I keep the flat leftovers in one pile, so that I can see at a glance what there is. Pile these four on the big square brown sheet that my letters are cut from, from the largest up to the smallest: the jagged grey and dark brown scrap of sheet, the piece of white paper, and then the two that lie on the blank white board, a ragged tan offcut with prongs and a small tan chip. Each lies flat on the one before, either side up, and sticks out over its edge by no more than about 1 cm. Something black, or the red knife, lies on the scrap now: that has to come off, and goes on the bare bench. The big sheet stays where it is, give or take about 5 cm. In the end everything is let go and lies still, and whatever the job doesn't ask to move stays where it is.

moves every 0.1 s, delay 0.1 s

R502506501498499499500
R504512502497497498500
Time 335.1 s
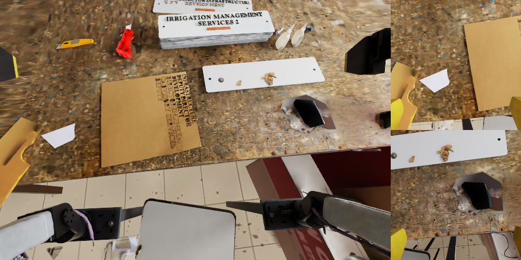C569 R588568312498589546600500504094 L409566302498588548600499506095

R510531506492493496500
R515546510488489494500
R521561514485484493500
R524568516484480492500
R526570517484478492500
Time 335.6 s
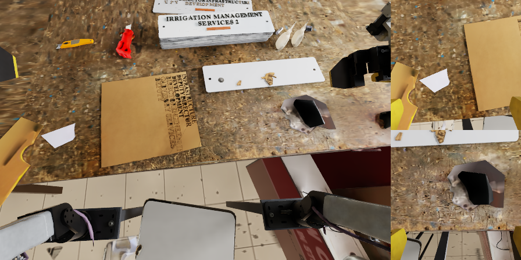C569 R592584314497595532599498514094 L409566302498588548600499506095

R526569518484476492500
R525566517485476493500
R524563515486477494500
R521553511488480496500
R518544508490482497500
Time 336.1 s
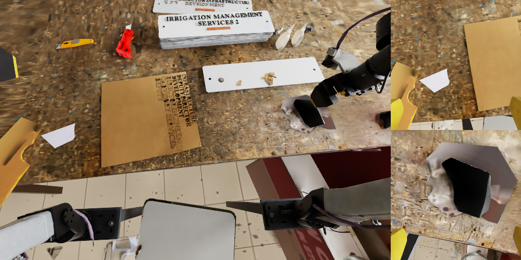C569 R601612320498600508592499540094 L409566302498588548600499506095

R513530505492486498500
R509520502494490498500
R506509500496493499500
R504502499498496499500
R503500498498497500500
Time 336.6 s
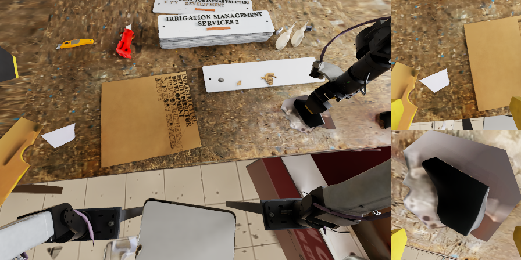C569 R605623323500600501586500552094 L409566302498588548600499506095

R502499498
R502499498
R502499498
R501500497
R500501495
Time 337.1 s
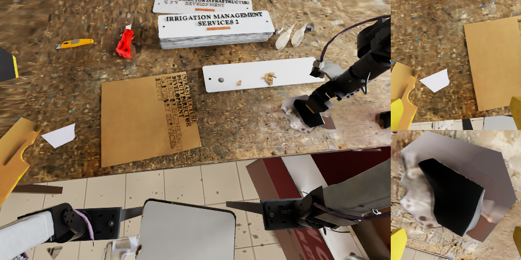C569 R605622324500600502585499553094 L409566302498588548600499506095

R499501495
R499500497
hold
hold
hold
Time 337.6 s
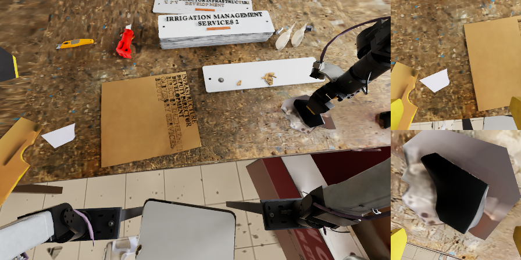C569 R605622323500600499584501554094 L409566302498588548600499506095

hold
R500504500
R500509500
R500521500
R500531499
R500528499
R502526501501501500500
R503522504
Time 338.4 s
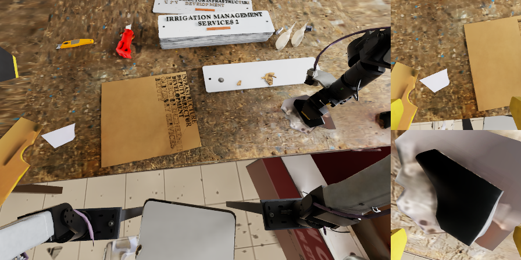C569 R605630321499600497584503553094 L409566302498588548600499506095

R502522503
R501520502
R500517502
R500514502
R500514501
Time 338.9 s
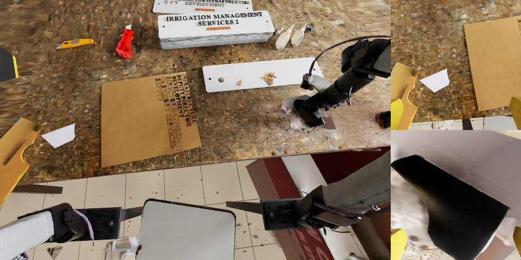C569 R606636322499600498585502553094 L409566302498588548600499506095

R500513500
R500513500
R500512500
R500511499
R499510499
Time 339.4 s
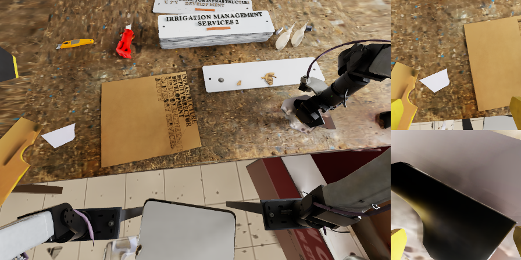C569 R606639322500600498585501553094 L409566302498588548600499506095

R499508499500501500494
R499507499500501500494
R499506498500501500488
R499505499500501500488
R499504498500501500488
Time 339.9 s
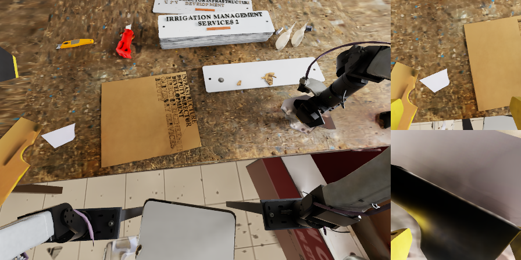C569 R606640322499600498585501553082 L409566302498588548600499506095

R499504498500501500488
R499504498500501500488
R499504498500500500494
R499504498500500500494
R499504498500500500494
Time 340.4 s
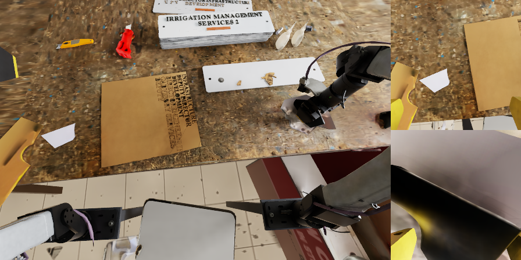C569 R606640322499600498585501553077 L409566302498588548600499506095

R499504498500500500504
R499504498
R499504498
R499504497
R499504497
R499504498
R499504498
R499498498
R499493498
R502479499
R506465500
R521460505501500499500
R535460510503500498500
R553470513504499497500
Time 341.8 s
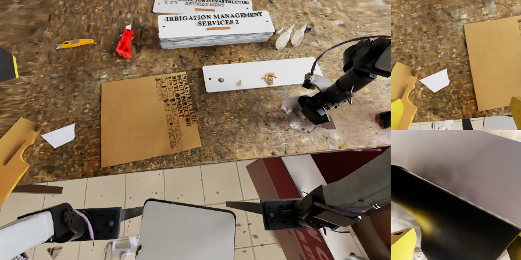C569 R609634324500600498586501552077 L409566302498588548600499506095

R564482513502498497500
R570493515501497498500
R571496516501496498500
R565494516502495498500
R558492515502495498500
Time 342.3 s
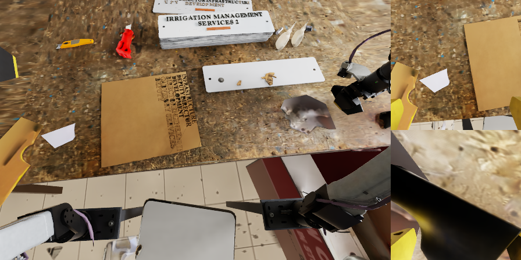C569 R638631332504600504587495548077 L409566302498588548600499506095

R544502511500495500500
R532512508497495502500
R515523502494495505500
R503527499492496507500
R496520496493497506500
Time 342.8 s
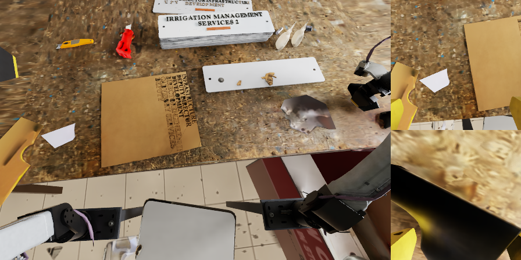C569 R655637337504600504586495550077 L409566302498588548600499506095

R496510497495498504500
R497500498498498503500
R497500498498498502500
R497500498498498502500
R497500498
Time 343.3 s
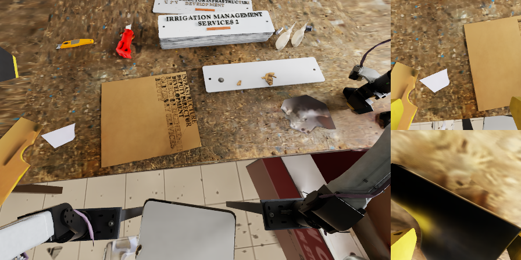C569 R655641337501600500586499551077 L409566302498588548600499506095

R497500498
R497500498
R497500498
R497500498
R497500499
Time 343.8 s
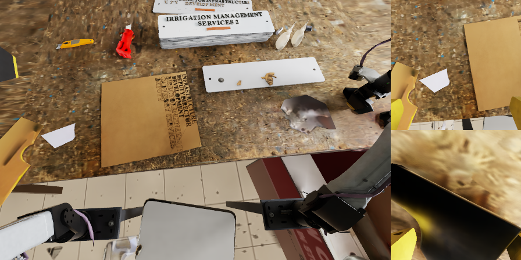C569 R655641337500600499585501552077 L409566302498588548600499506095

R498500499
hold
hold
hold
R500500501501500500518
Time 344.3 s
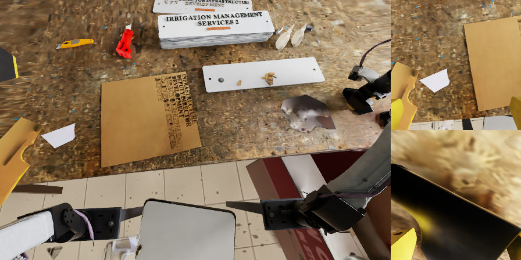C569 R655641336499600498585502553077 L409566302498588548600499506095

R500500500501500500518
R500500501501500500512
hold
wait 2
R500494502502500499500 L506503498501503501500
R500488502503500498500 L512505496502506502500
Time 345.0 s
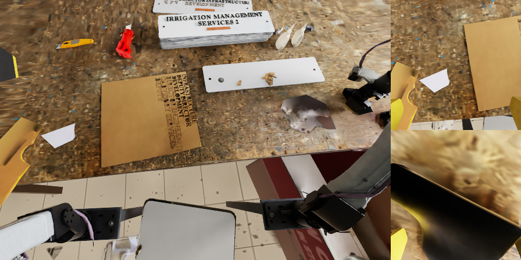C569 R655641336499600497585502553094 L409566302498588548600499506095

R499473502506500496500 L529512490506515504495
R498459501508501494500 L543514486510522507495
R490452502513506495500 L559519481516531511491
R484449505518512495500 L568520481521535513493
R466458505523524500500 L572523482524537516490
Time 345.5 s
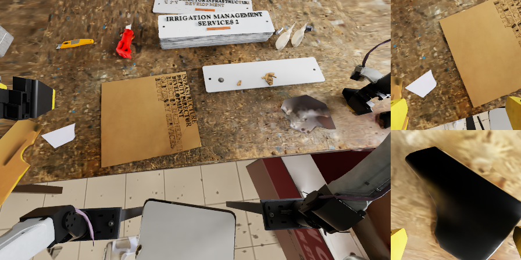C569 R651636333500600500586500551094 L427576295507585552597505478086

R451469508527532504500 L571522486527535517493
R441477512530538509500 L570521490529531518491
R439478517532541511500 L569521493531527517494
R451479522532540512500 L568518494534523516491
R461480524531537513500 L568517495536520515493
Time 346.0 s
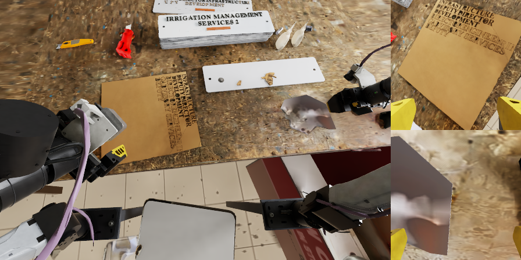C569 R626631325493598521599503517094 L460591281526573563562538431071

R477489526525528509500 L571514494538519514490
R487498524520519506500 L574513494539519514493
R497500524515512502500 L577511492539519514491
R503498521512507499500 L579510490539519514494
R507491520511505498500 L575504489538517511492
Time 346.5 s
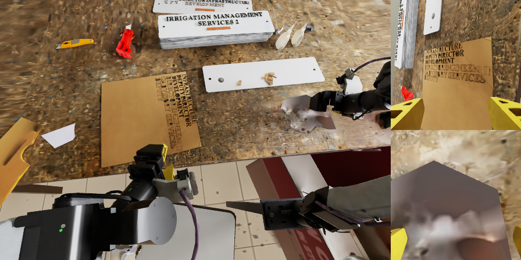C569 R615635326491592538599514491094 L490608273533556576515576437055

R506489518509503498500 L570502489536515510495
R504490514507502498500 L558497491530511507494
R503491512506502498500 L549493492526508504500
R503491511505502499500 L537485495519505500500
R503491510505501499500 L529481497515503497500
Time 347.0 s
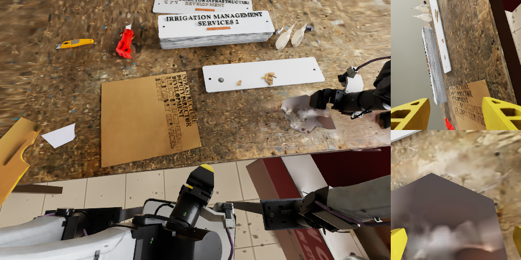C569 R616634329493590542599513489094 L512619268542537583483593467046

R502492509505501499500 L518480499509501495500
R502493508504501499500 L511483500506499496500
R502494505503500499500 L506487500504499496500
R501495503 L505490500503498497500
R501496501 L504492500502498497500
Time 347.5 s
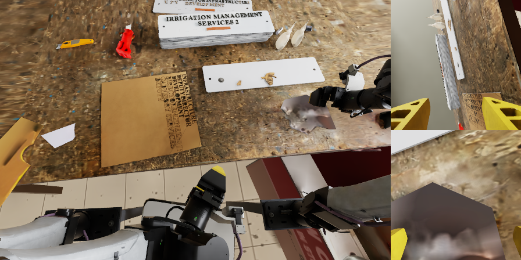C569 R616633331494589545598513488094 L518615268545529585483596476046

R501496501 L503494500502498497500
R501496501 L503495500
R501497501 L501497500
R501498500 L501498500
hold
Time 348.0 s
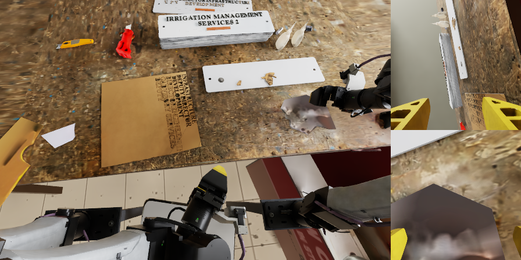C569 R616633331494589546598513488094 L518614268544526586486597478046

hold
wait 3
R501504501500501500500
R501509502499502500500
R502515502499503500500
R502522502498505500500
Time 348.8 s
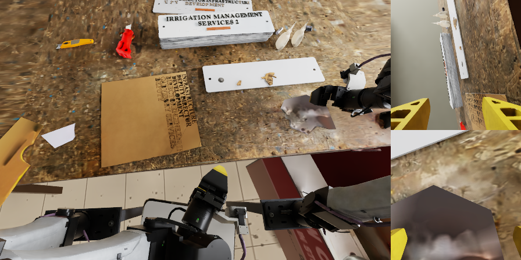C569 R616632331494588547599513488094 L518614268544525586487597478046

R501525500497504500500
R499528497496504501500
R499527494495503501500
R499524494495502501500
R495522494495501501500
